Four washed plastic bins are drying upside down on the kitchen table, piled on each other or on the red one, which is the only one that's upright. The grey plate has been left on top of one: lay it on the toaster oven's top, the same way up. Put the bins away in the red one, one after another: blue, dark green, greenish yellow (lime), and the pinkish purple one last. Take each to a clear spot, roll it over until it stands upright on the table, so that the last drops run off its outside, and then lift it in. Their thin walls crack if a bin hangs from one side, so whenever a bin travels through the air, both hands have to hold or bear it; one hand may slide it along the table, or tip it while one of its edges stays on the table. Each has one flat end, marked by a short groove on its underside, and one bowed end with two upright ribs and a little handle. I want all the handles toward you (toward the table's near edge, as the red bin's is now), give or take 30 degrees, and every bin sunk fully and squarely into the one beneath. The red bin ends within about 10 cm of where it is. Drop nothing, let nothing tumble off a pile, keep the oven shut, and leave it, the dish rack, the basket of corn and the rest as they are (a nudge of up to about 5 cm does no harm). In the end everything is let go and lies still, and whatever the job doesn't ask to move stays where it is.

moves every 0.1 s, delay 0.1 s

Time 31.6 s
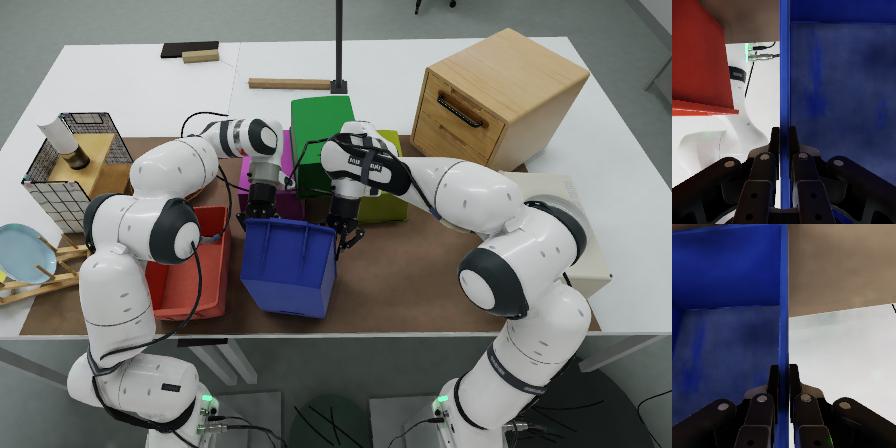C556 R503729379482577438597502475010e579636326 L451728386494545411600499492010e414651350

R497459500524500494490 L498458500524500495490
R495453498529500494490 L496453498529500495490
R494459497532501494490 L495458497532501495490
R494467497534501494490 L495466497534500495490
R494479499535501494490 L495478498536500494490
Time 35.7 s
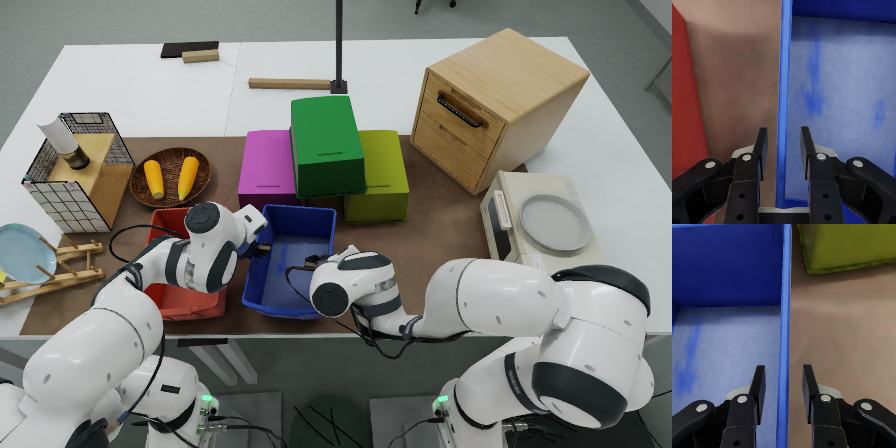C556 R500739386497574567599509494030e590631294 L449740388510595530599491495029e406639263

R501500499500500500470 L499500499501500500471
R501500499500500500486 L499500499501500500487
R499500498500499501490 L500500499501501500489
R499500498500499501490 L500500499501501500489
R499500498500499501490 L500500499501501500489
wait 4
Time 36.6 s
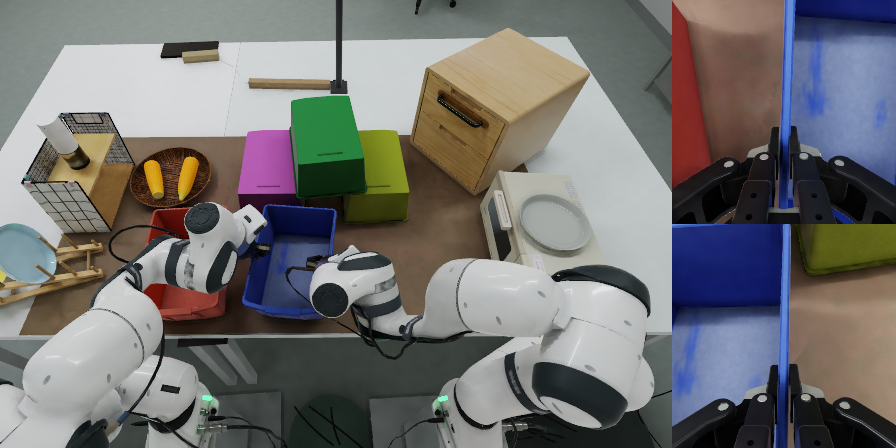C556 R501740386498574567599508494010e590631294 L448740388510595530600491495010e406639262

R499493499 L500493500
R499487500 L500486501
R497472500 L498472502
R495459501500500500490 L496459502
R492444502 L493444503501500500490
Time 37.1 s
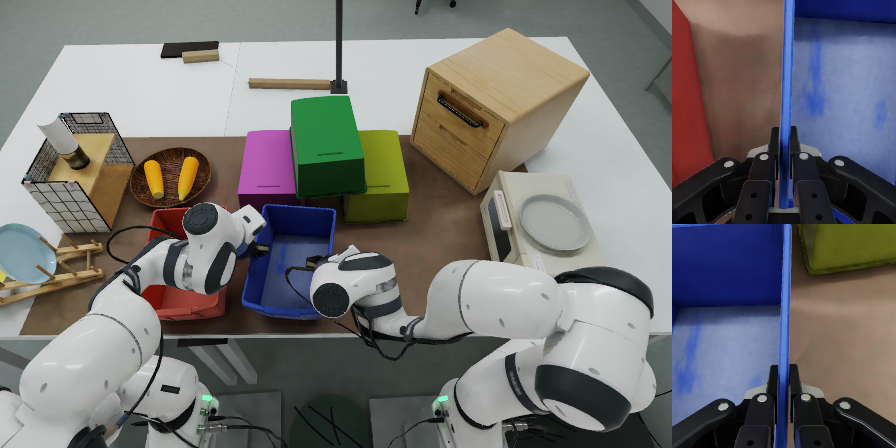C556 R500738386497574567599509495010e591631292 L448738387510595531599492495010e406640260

R489434504502500499490 L490435505
R484430505 L485430504
R480429505 L480430503501499500490
R472431505500498499490 L472433502500498499490
R466434506 L466435502e498507490
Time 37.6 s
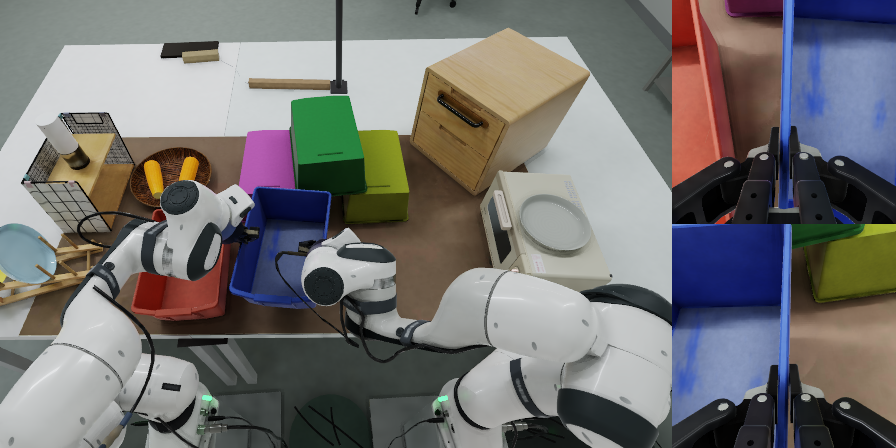C556 R496717386496572569599510495010e596632287 L444717388510594533599492494010e405646251

R456440507498497499490 L456441502498497500490e498504494
R448446508497497498490 L448445502498497500490
R438456508496497497490 L438455502497496501490
R430464508495497497490 L430462502497496501490
R424474507495496497490 L423472501497495501490
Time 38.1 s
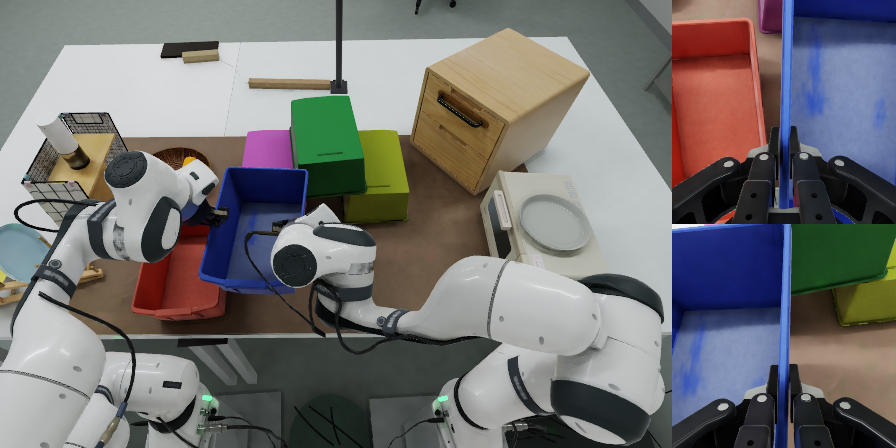C556 R481697387493571570599511499010e592631292 L429698387510594534599490497010e404649246

R419481508495496497490 L419479501497495501490
R417490508496496497490 L416488500498495502490
R415498506496496498490 L415494499498495502490
R416505503496496498490 L416501497498496502490
R418510500496497498490 L418506495498496502490
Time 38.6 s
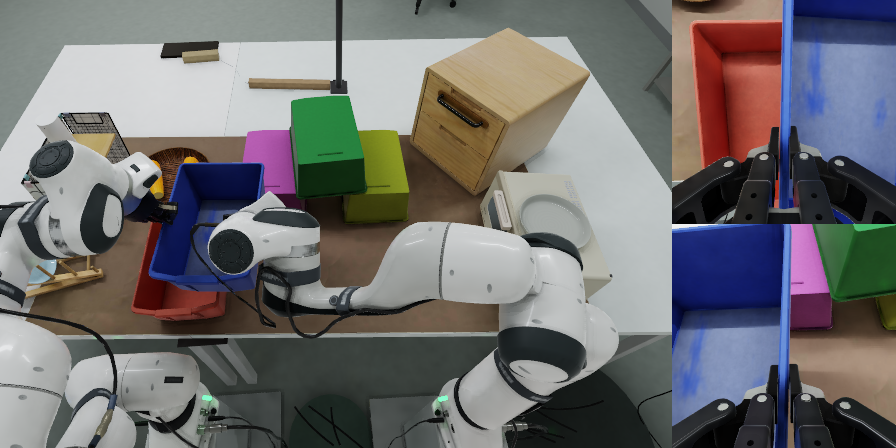C556 R454692388490572569599511504010e576634310 L402693384509594532599490502010e405651244

R425513498496498497490 L424510495499497501490
R431515497496498497490 L430512494499497501490
R445514498497499497490 L444511496499497501490
R457511500497500498490 L456508500
R473507503497500498490 L472503504
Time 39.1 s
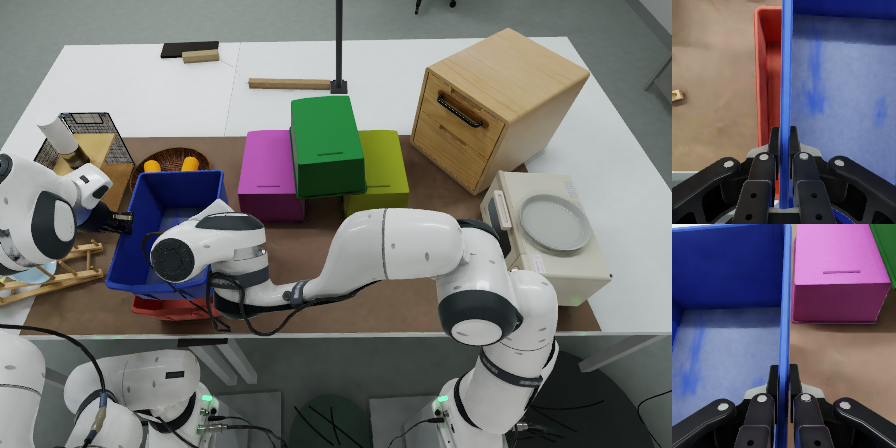C556 R429697385487573568599510508010e557643323 L377698379507595531599490506010e406651244

R485503505497501498490 L483500507
R492501506498501498490 L491498508
R495500506 L494498507
R495500505 L494497506
R496500505 L494497506
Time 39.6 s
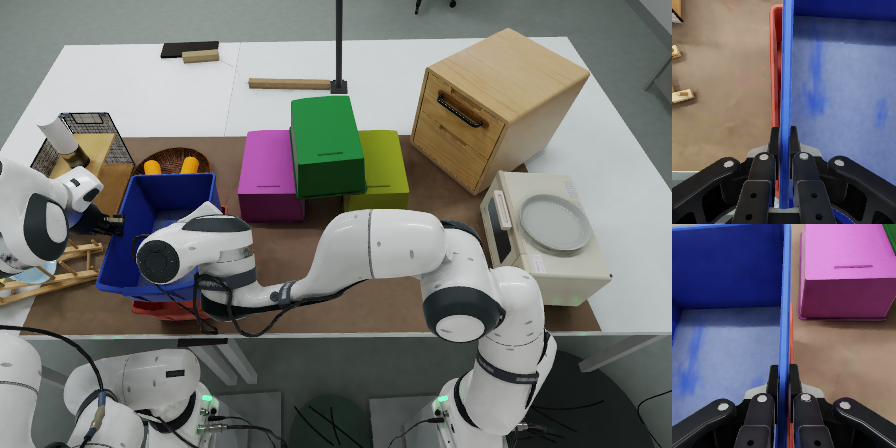C556 R426698385488573567599510507010e553647325 L374698380507595531599491506010e407650245

R496500505 L495497505
R497500504 L496497504
R498500503 L497497503
L498497501
L499498500
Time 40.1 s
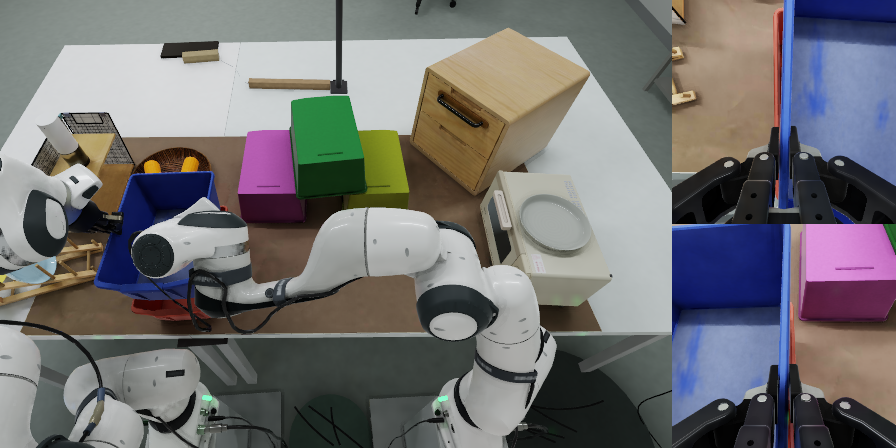C556 R425697386489574566599509506010e551648326 L373698381506595531599491507010e406649247

R501501498 L500498499
R502502498 L501498499
R502502498 L501498499
R502502498 L501499498
R502502498 L501499498
R502502498 L501499498
R502502498 L501499498
R502501498 L501499498
R502502498 L501499499
R502501499
R502501499
R502501499
hold
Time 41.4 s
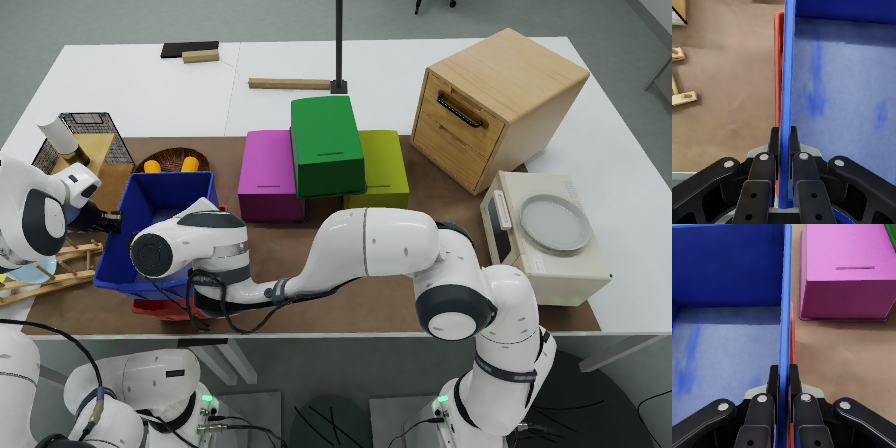C556 R424698386489574566599508507010e550649326 L373698381506595531599491507010e406649247

hold
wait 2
R503504504500497501490 L503504498500498500490
R505508507500495501490 L505509497500495500490
R505519508500495501490 L505521498500495500490
R504528508499497500490 L504531500501496500490
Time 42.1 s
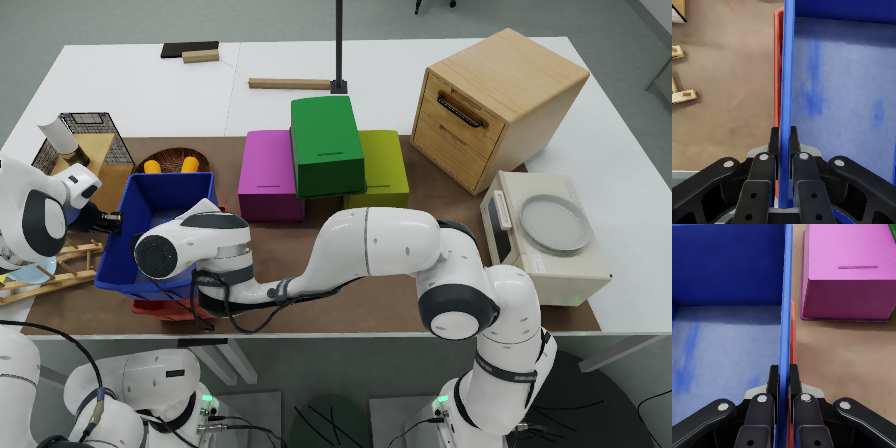C556 R425700386487574566599509510010e552648327 L373699380506595530599491509010e407649246

R503541508 L503544504501497501490
R502549509 L501553506502497501490
R500554510 L499558508502497501490
R498556511 L497560508502497501490
R496550510 L495554508502498501490
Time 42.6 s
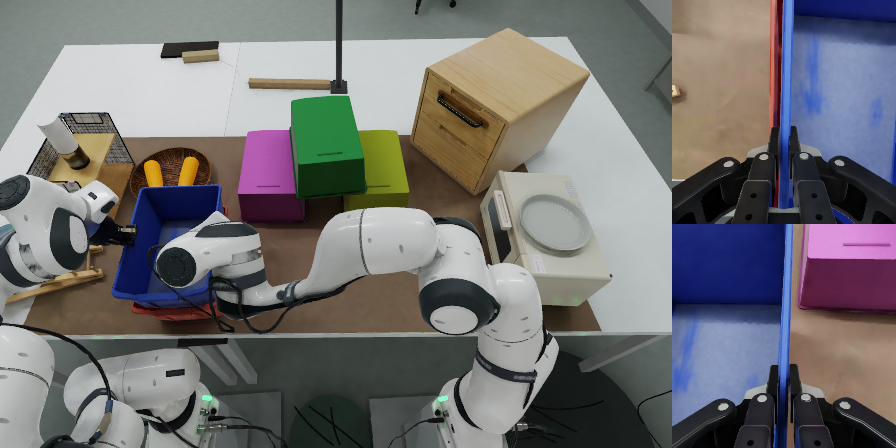C556 R427715388487575565599507511010e552648329 L375714381506595530599490510010e407649246

R495543509 L495548508
R495533508 L494538507
R495525507 L494530506
R495517506 L494522505
R495512506 L494517505
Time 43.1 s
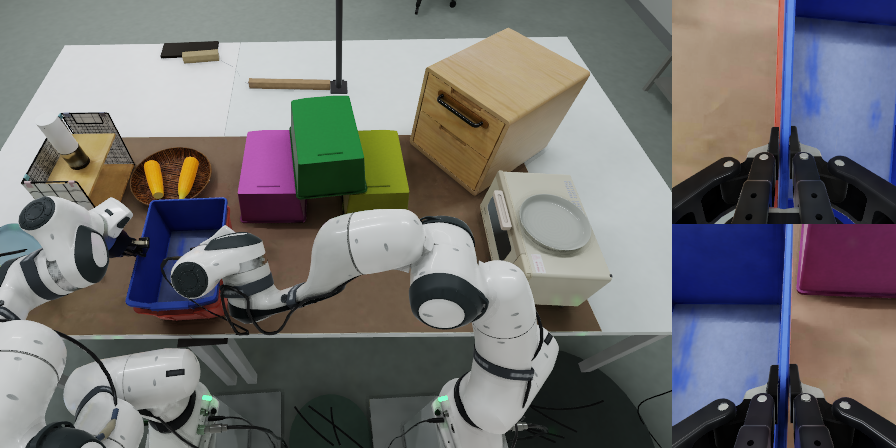C556 R427730389487575565599507511010e550651331 L375729383506595531599490511010e406647249

R495509506 L494514504
R495510505 L494514504
R495509505 L494513504
R495509505 L495512504
R495508505501500502524 L495510503501500501523
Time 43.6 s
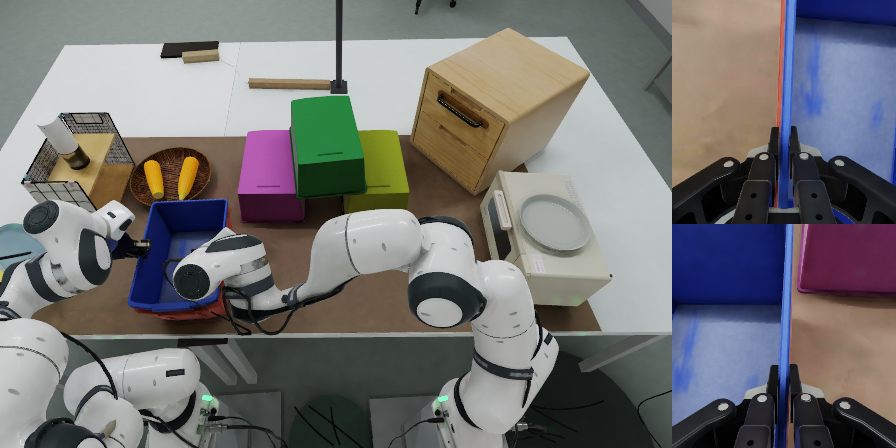C556 R427732390487575565599507511010e550651332 L375731383506595531599490511011e406646250

R495507504501500502524 L495509503501500501523
R495507504500500502524 L495509503501500501523
R496504506501501501514 L496510501500500501514
R497501507 L497511499
R497498506 L498510498
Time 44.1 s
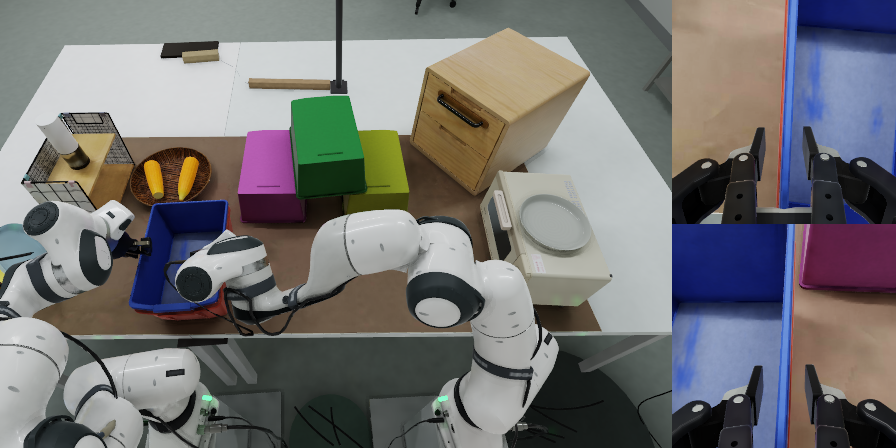C556 R426734390486575565599508512034e549652332 L374731384505594533599490512034e406646250

R496497504 L498506498
R496497503 L498503498
R496498502 L498500499
R498499501 L498499499
L498499499
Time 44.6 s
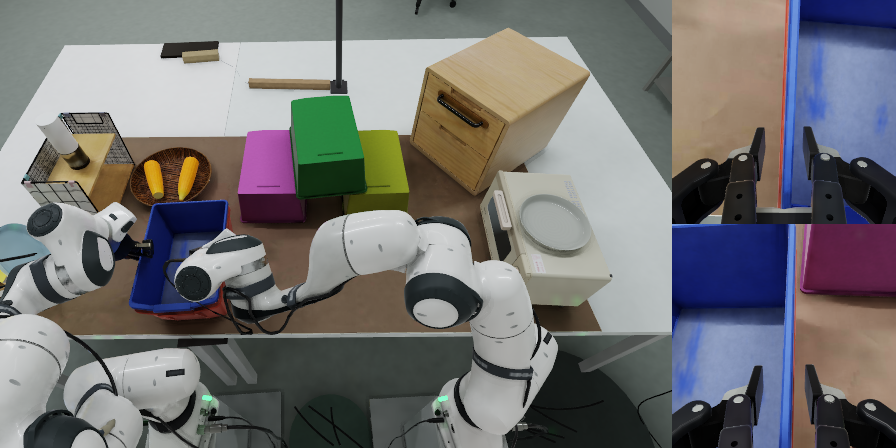C556 R426733391486574566599509511034e549652332 L374734384505595532599490512034e406645252

L498499499
hold
hold
hold
hold
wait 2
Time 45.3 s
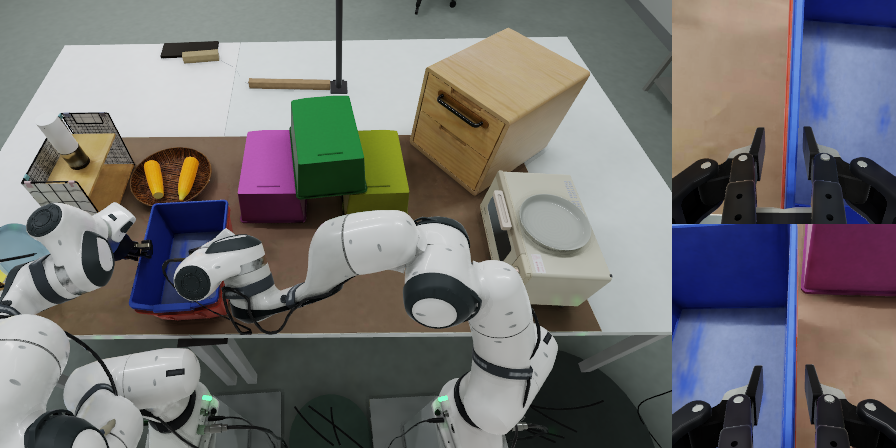C556 R425734391486574566599509511034e549653332 L374734384505595532599491512034e406645252

hold
hold
R501492497500499501500 L500494498
R502484494 L500490497
R508467490500499503500 L500480496
R513451486500499504500 L501471494498500500500
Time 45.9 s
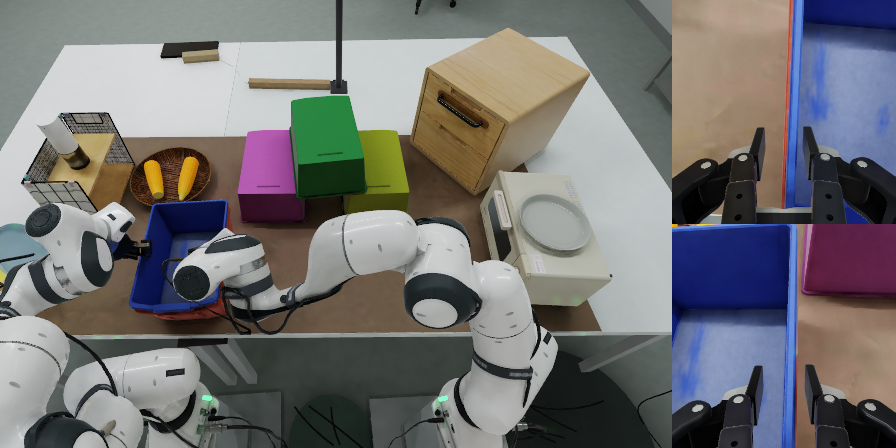C556 R425732391486574566599509511034e550652331 L373733384505594533599491512034e406646251

R528438485499500505500 L504463497496500500500
R542432486497502505500 L508458501495500500500
R562433496495506505500 L516460510492500500500
R577437504493510505500 L524464519490499500500
R592445516490514506500 L536471532487499499500
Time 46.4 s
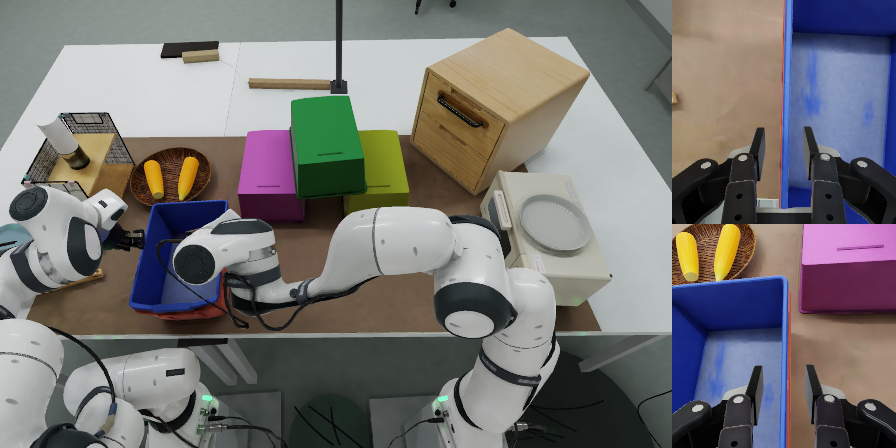C556 R432708389483574565598517508034e560642324 L374720384503595531599493510034e407647250

R601452524488517508500 L545477544485500497500
R608460533484521512492 L554484555483500495491
R610465540482523515492 L558489563482500494491
R609471546478524521484 L563494570481500491484
R605476549476525526492 L567497573481500489493
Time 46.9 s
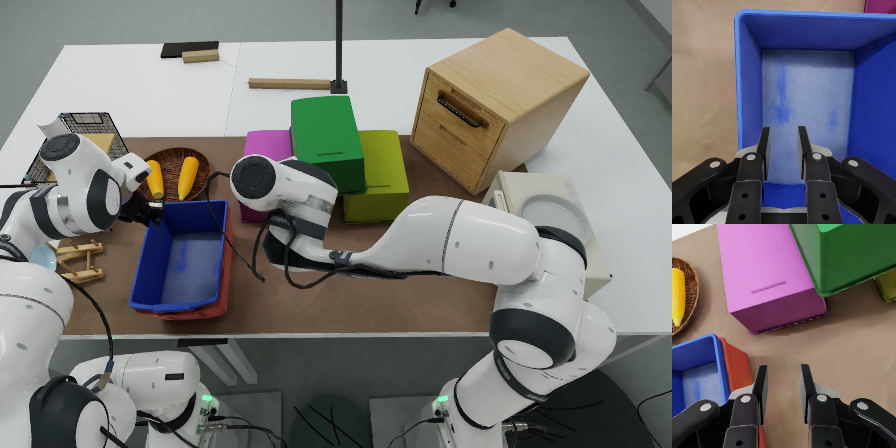C556 R467688403489584552594526478026e579633312 L388710398504598519599494509025e404638267

R598483553473526530485 L570500576482500487486
R592488555471527533492 L573502577483500485493
R583496558469526535486 L575503577483500483486
R576501560467525535493 L576504577484501481494
R566507563468522534490 L577505575485502479490
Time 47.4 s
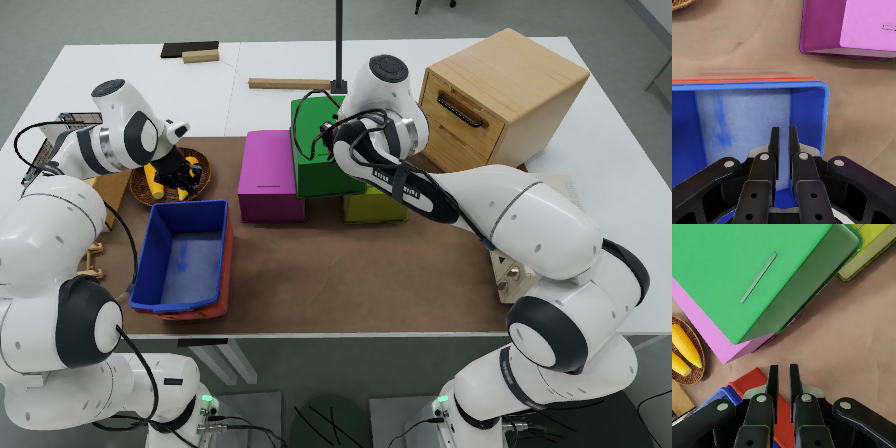C556 R508681428465591522562540433005e590631311 L413710425522598502597478509004e402632304

R557511569469520533500 L577506574486502477500
R546520574471517531500 L576507571487503475500
R540526577472514529500 L575508569488504473500
R530534578475511526500 L572508565489506471500
R523539578477508523500 L569508562490507469500
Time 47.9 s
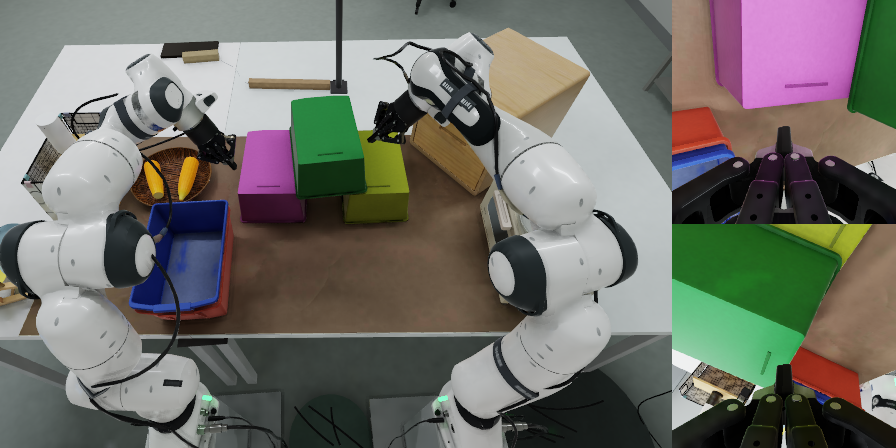C556 R528688449437578502533529410001e591636329 L435711446546588491588455511000e403639333

R512545575481505519500 L564507557491507466500
R505549572483503516500 L559505553492507464500
R497549565487501513500 L552504546494506465500
R492547559489501511500 L546502540495506467500
R491536547491502509500 L537499530497506473500
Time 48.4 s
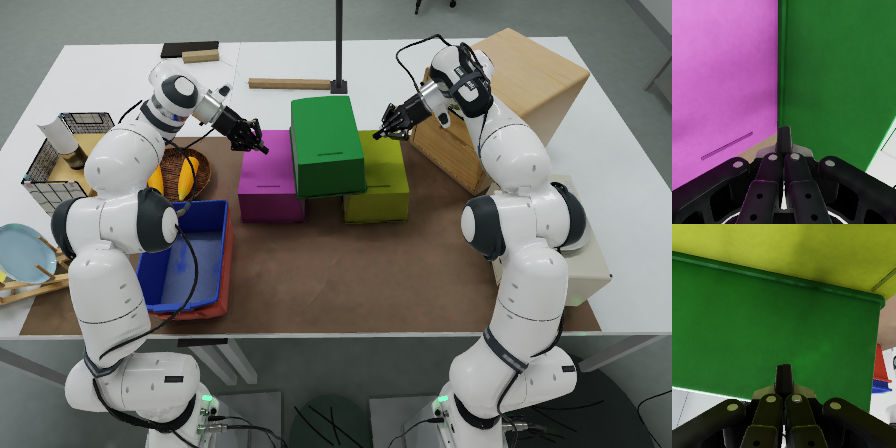C556 R532707471423563489525515404001e591654359 L454715465575563482566426513000e400656357

R493525538493502507500 L530497522498506478500
R497509526495503505500 L521495513498505484500
R501498518496503504500 L515493507499503489500
R503492512497504503500 L511493503499503492500
R504490509497504503500 L509492500499503494500
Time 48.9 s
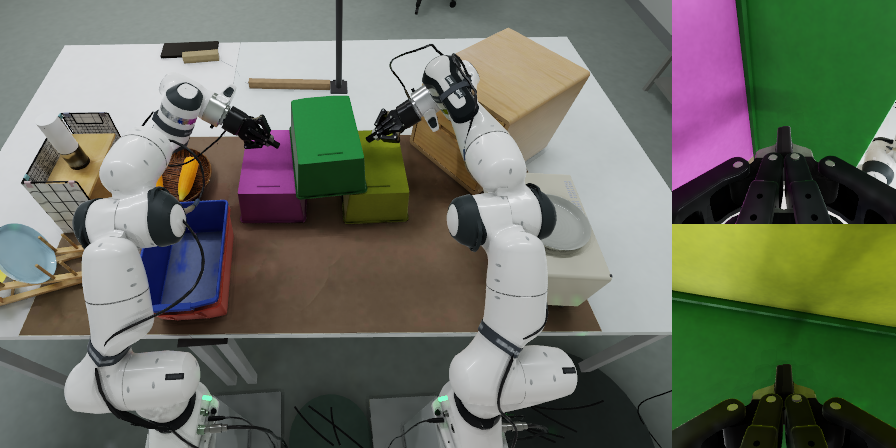C556 R528718481420559485527511404001e591671372 L461716472585548479551415512000e398669368

R504492507497504503500 L509493499499503495500
R504494505497504503500 L509495499498502495500
R504497504497503502500 L508499500498501496500
R503499503498502502500 L506501500498501497500
L503500500
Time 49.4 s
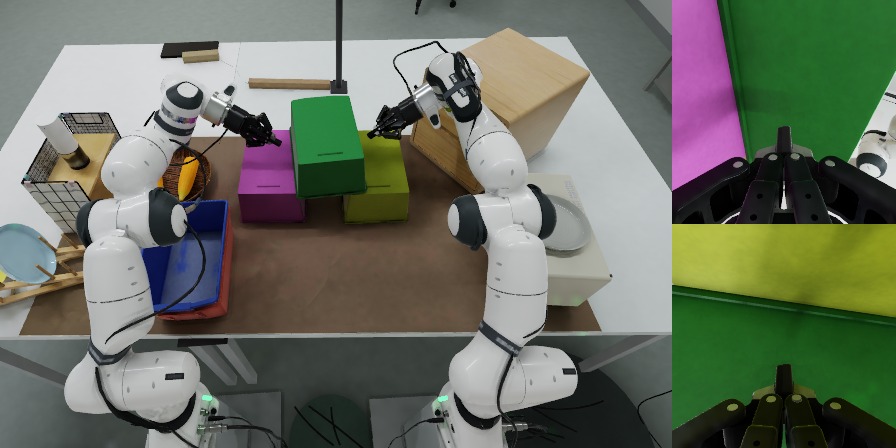C556 R529716482419557486524510403001e592672373 L463714472586545477548413511000e398671369

hold
L499498500
L499498500
hold
hold
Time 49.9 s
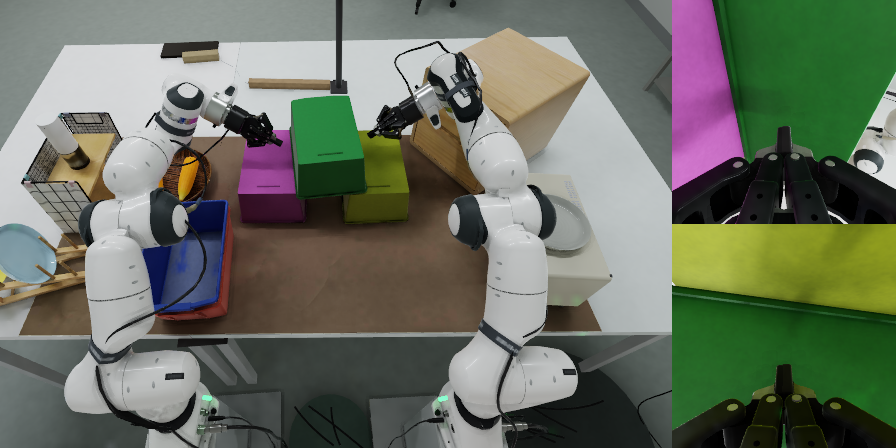C556 R529716482418556486523509403001e592673373 L463714472587544477547412511000e398672370

hold
hold
hold
hold
R492500498 L508501499
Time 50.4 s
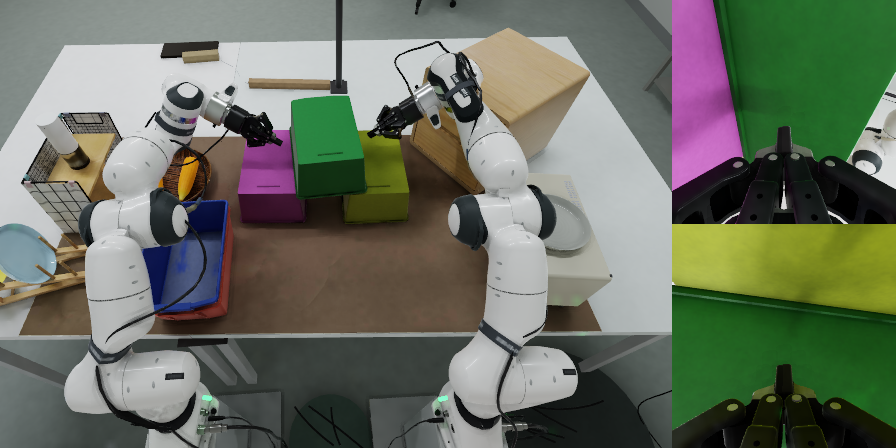C556 R529716482418556486523510403001e592672373 L463714472587543477547413512000e398672370

R485500497 L515500500
R481500497 L519501501
R480500498 L521501503
R484500500 L518502506
R488500501 L514503508
R490500501 L512503509502498500500
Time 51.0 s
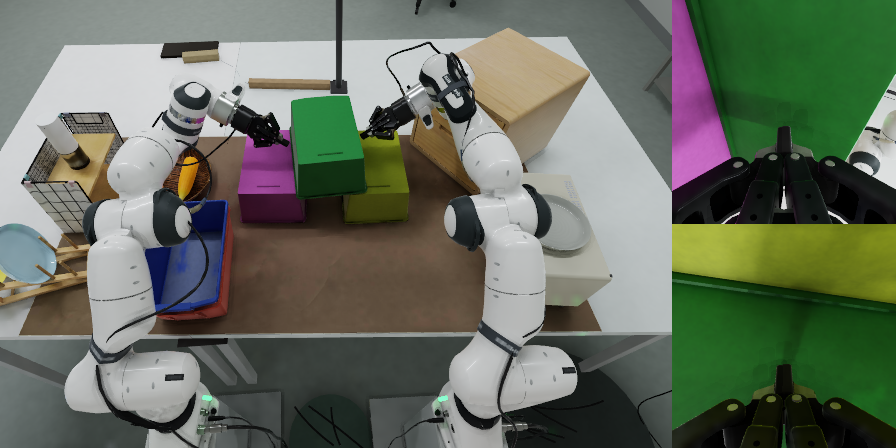C556 R523715481419556484525509404001e590672373 L469713470587543474547413512000e400673370

R490499500 L511503509502498500500
R478496496499500502500 L521500509502497498500
R466493492499499505500 L533497509502497497500
R466487490499499506500 L533490506502498496500
R461479487499499507500 L538483504502498495500
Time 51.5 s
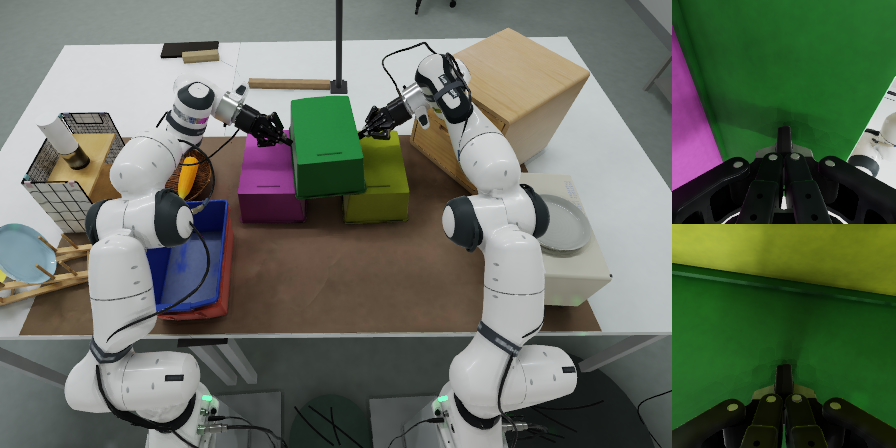C556 R521715480419556484525509404001e589672373 L471713471587543475546412512000e401672370

R461470480501498508500 L538474497504498495500
R461462473503498508500 L537466491506499495500
R461455461506496508500 L537458480509500496500
R461452451509495508500 L536454470512502496500
R461454439513493508500 L535457459517503496500
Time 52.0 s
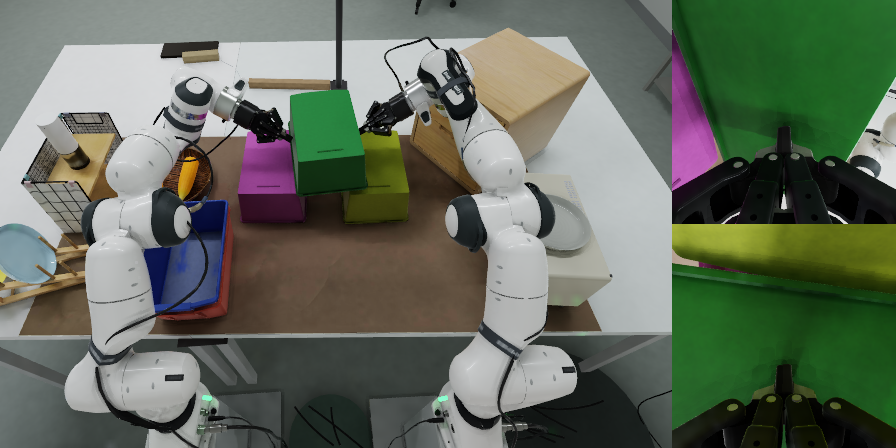C556 R521708479418555487524514404001e590667369 L471707469587543476546412508000e401668367

R460458430516492508500 L534461451520504497500
R460466419521491508500 L533470443525505498500
R459474411524490507500 L531477437528506498500
R459483403528489506500 L530486431532508499500
R459489398530488505500 L529493427535509500500
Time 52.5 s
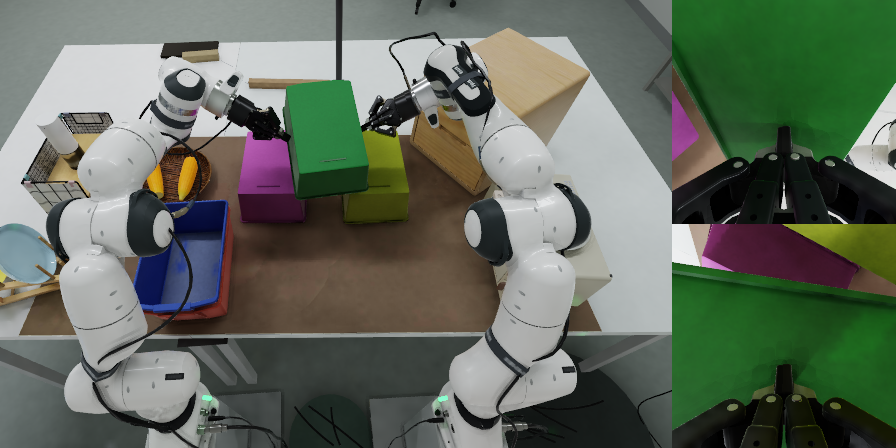C556 R521696466416554496529538412001e591647350 L472694454585549479546413482000e401650350

R458497394532487504500 L528502425538509500500
R458502392534487504500 L528508424539510501500
R458508391535487503500 L527514424540510502500
R458513391536486502500 L527517425541511502500
R458518392536486500500 L527520427540511502500
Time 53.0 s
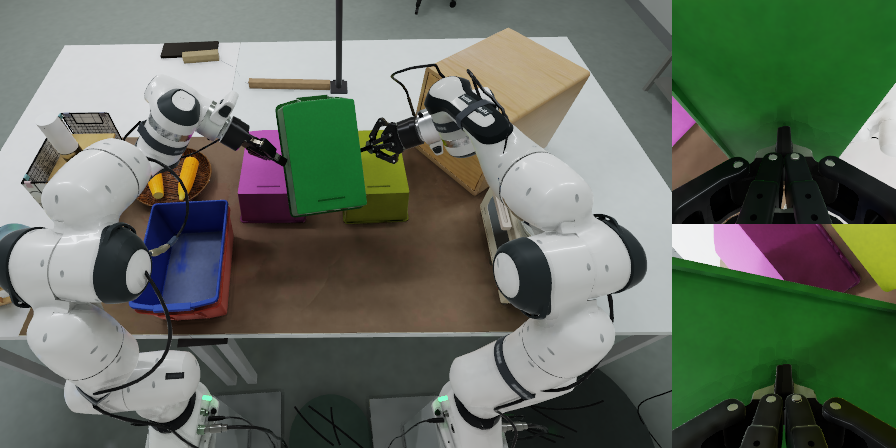C556 R520696441415552512537573443001e593633318 L470696428579560490542434437000e405634318

R459520394536486499500 L527521429540512502500
R459523397535486498500 L528522432539512502500
R460524400534486497500 L529521435538512502500
R460525404532486497500 L530520439535512502500
R459525407531486496500 L530518441533512502500
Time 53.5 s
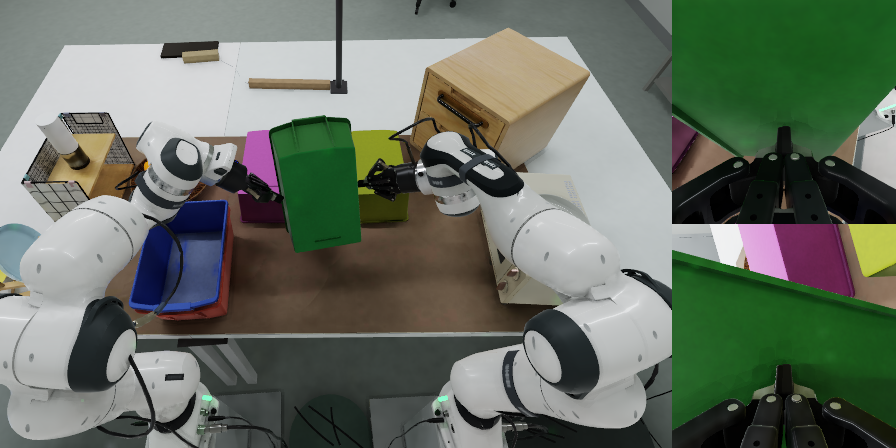C556 R518704421416547527542588478001e596631295 L469707409573568504535468412000e408631291

R459525412528487496500 L530515445530512501500
R459524416526487496500 L530513449528512501500
R458523423523487496500 L531510454525511501500
R458522428521487496500 L532507458523510501500
R458520436518488496500 L533504463519509500500
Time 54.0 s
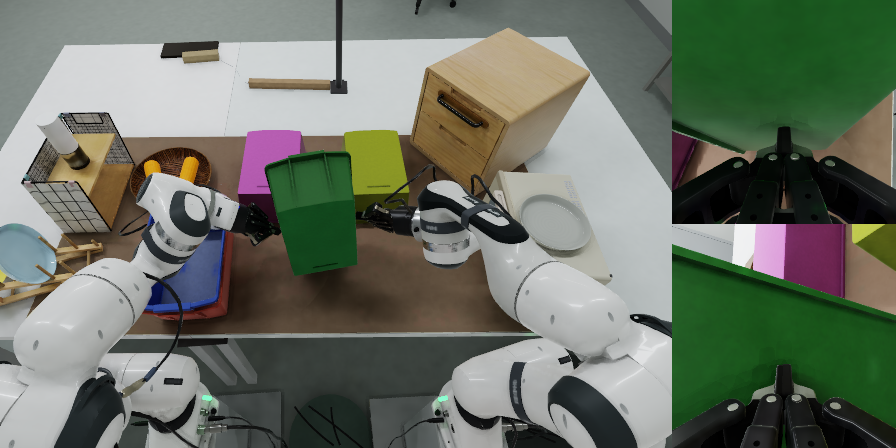C556 R517715403419542541548587507001e599634278 L467721393568572517525500403000e409636269

R458518442516488496500 L535501466517508499500
R458514450513489497500 L536498471513508499500
R457510455511489498500 L536496474511507498500
R457505461508490498500 L537491479508507498500
R457500465507490498500 L538487482506507497500
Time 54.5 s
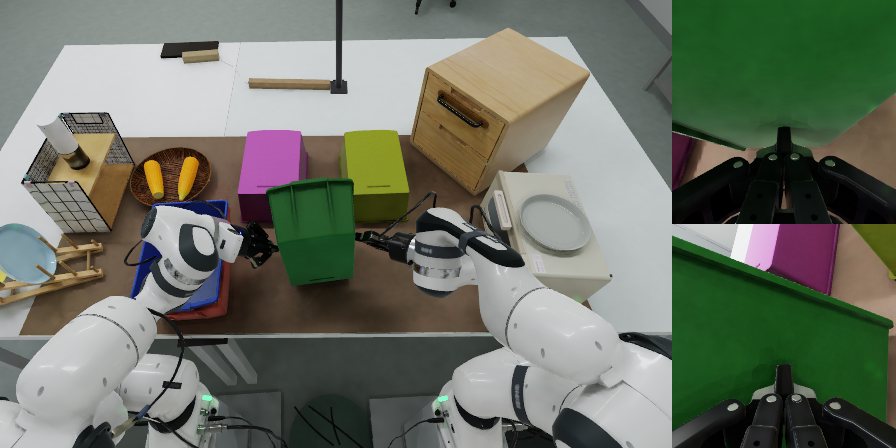C556 R517725394423541548555582518001e599636273 L466729386563573526522516404000e408641259

R464498471505491498500 L533485486505506497500
R470498475504491499500e506501497 L528486489504505497500
R481499481503493498500e507502497 L520488492505503497500
R492502485503496497500 L511491496505502499500
R506502490503497497500 L497493497505501500500
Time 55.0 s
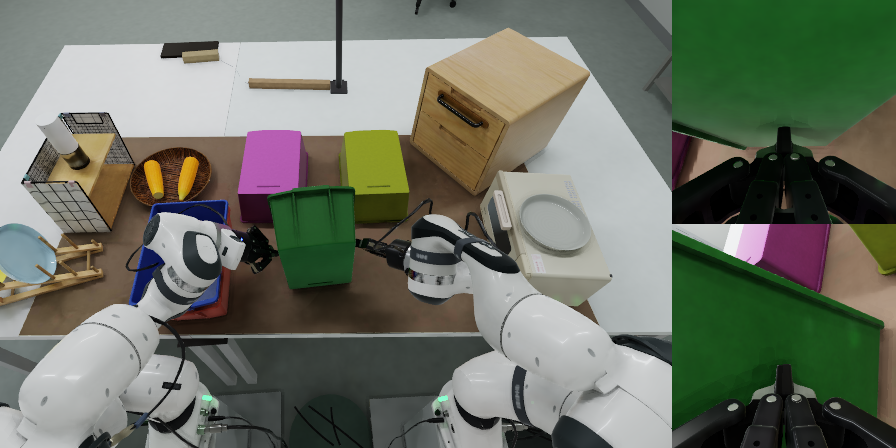C556 R517728391425544550559579519001e598636272 L466731385561575527521518404000e408642257

R521502495503499496500 L483495499505500500500
R520500496504499497500 L483495499505500500500
R519501496503499497500 L484498498505500501500e499509485
R513502494503499497500 L488500497504501501500
R510503493503498497500 L490501497503502502500
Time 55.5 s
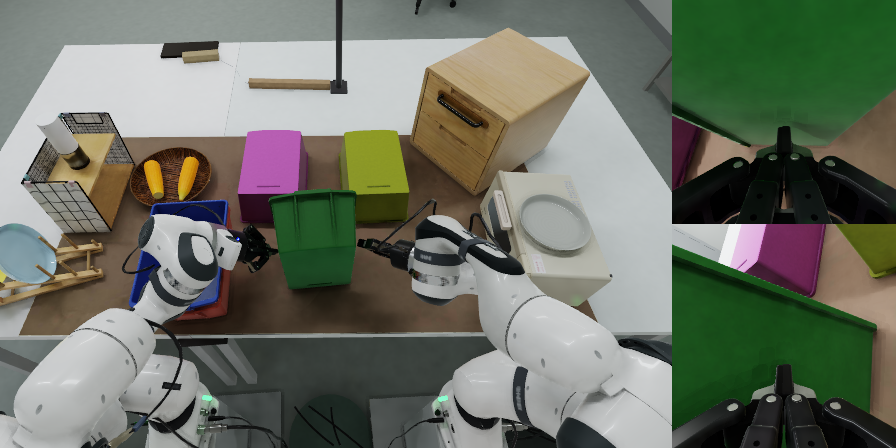C556 R520728392426544551559578519001e600637271 L464730385561574530523520405000e407643255

R509503493503498497500 L491502497503502502500
R509504494502498497500 L491502497503502502500
R508503495502499497500 L492502497
R505501496 L494501498
R503500498 L497500499
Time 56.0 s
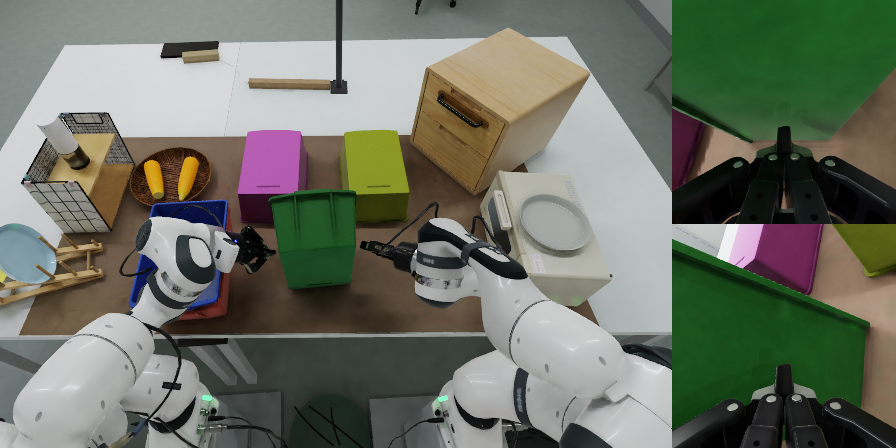C556 R522729390426544551560577520001e601637269 L462730385560574531521522405000e407644254

hold
hold
hold
R500501502
R500501502
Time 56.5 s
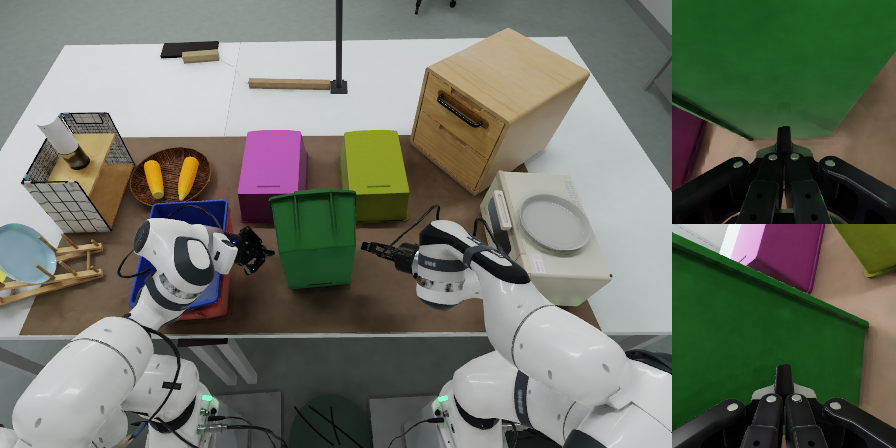C556 R522729389426544551561577522001e601638267 L462730384560574531521524405000e407645252

hold
hold
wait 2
R499500501
R500500502499499500500 L499500501497500500500
R500500503498498500500 L497500501495500500500
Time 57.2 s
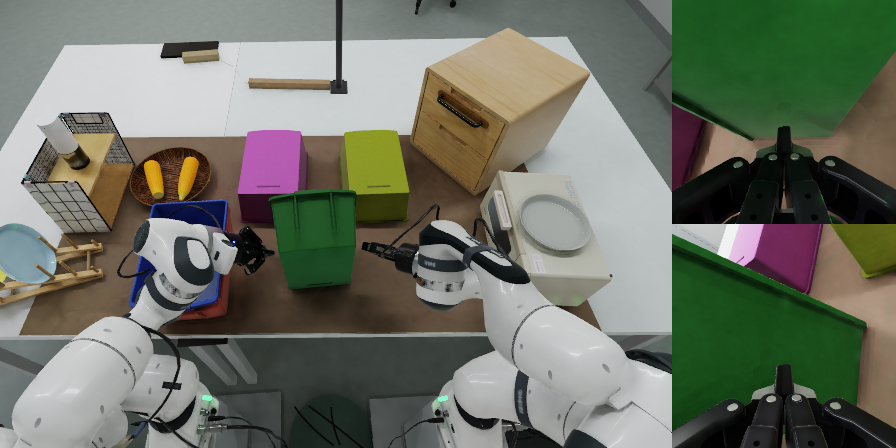C556 R523729390427545551561576521001e602638268 L462730384560574531520523405000e408645253

R503500508494497501500 L493499504490499499500
R504500512491496502500 L491497508485498499500
R505499521486495505500 L489494516477495498500
R506499528483494508500 L488492523472492497500
R507498539478494511500 L488490535465488495500
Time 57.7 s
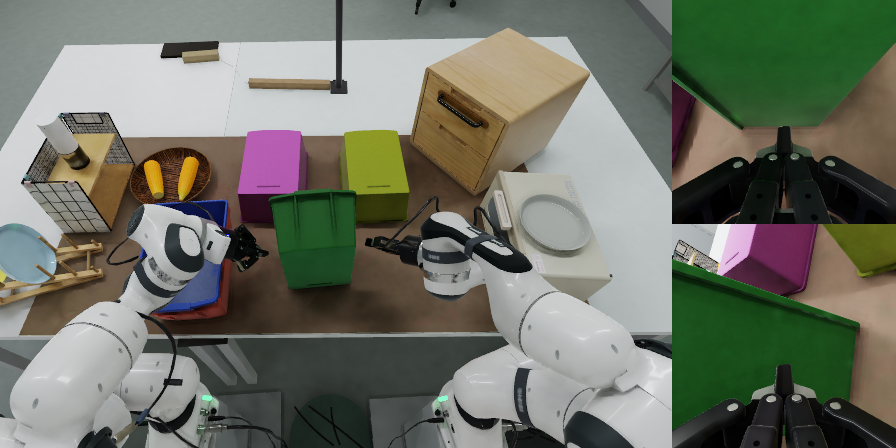C556 R525728393424548544560577519001e602636273 L457730384560577520521509403000e409642259

R509499549475493513500 L489490543460485494500
R508500557472491512514 L490490551455483496514
R507501562470489511500 L492490556452482497500
R501503560468484506511 L496491559451483501511
R496505557467479502500 L499492559450484503500
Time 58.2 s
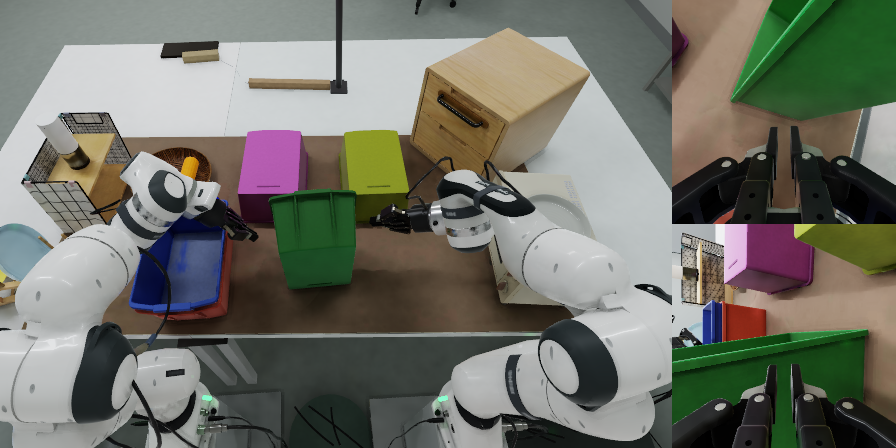C556 R529725411414547517548588500015e598632299 L449725397563577490541456420014e409633291

R489505550467474495509 L504494556451485508509
R485505545468471490511 L508495553452486511511
R482505537470470484523 L513497547453487516522
R480504530471471479512 L518497542455488519512
R479503522473474474521 L525499535457488523520
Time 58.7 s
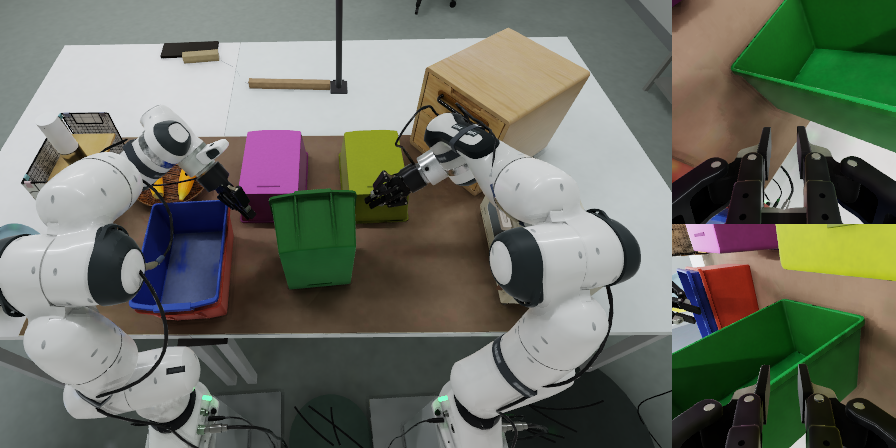C556 R526725423421556474560580489029e592636331 L446723410559570460559429462029e402635324

R477501516475476471510 L531501529459489525509
R477500507478480468515 L535502520461490528514
R480499500480482467506 L536503512463492531505
R484498490482485465506 L536504502466494534505
R488496482483488464500 L535504495469497535500
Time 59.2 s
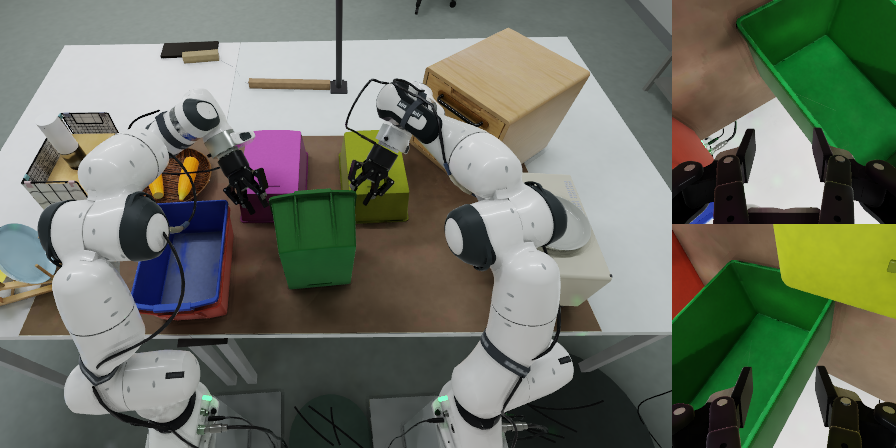C556 R518726424457568440587549493050e581652355 L452724415545559433584446508049e402649350

R492495476485490465500 L532504488474499535500
R495494472486492466500 L529503483477502534500
R499494475489494473500 L524502485484503528500
R501494479492496479500 L521501488489503522500
R503494488495498487500 L517499495495502513500
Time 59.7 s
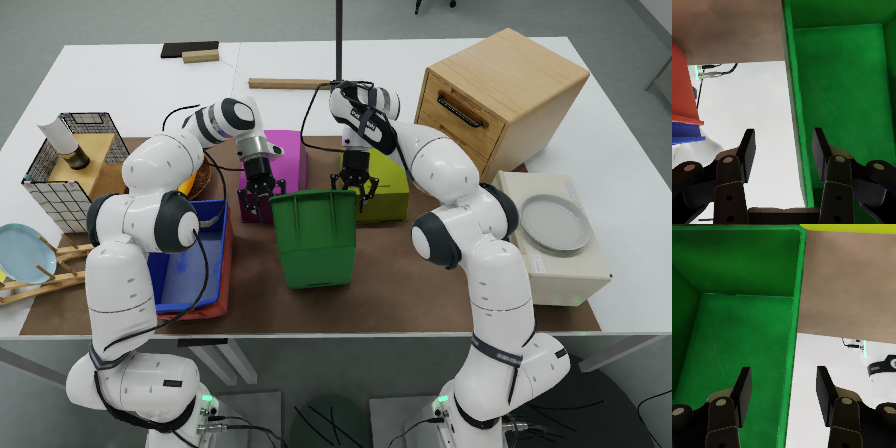C556 R514726414494567426599510501050e569665363 L459726407523546414597490520049e409662362

R505493494496499492500 L514498499498501506500
R506492497497500495500 L512497502
R506492497497501497500 L512497502
R505493497497501497500 L513498502
R505493496497501498500 L514498501
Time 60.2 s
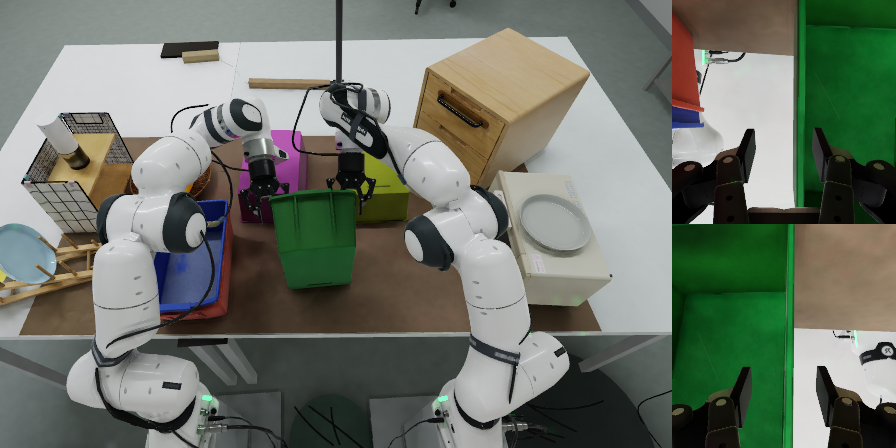C556 R514726413500566425600503502050e566668364 L459726407518545412598499520049e412665364

R504495497 L513499500
R502497498 L511499500
R501498499 L507499500
L503499501
R498500499
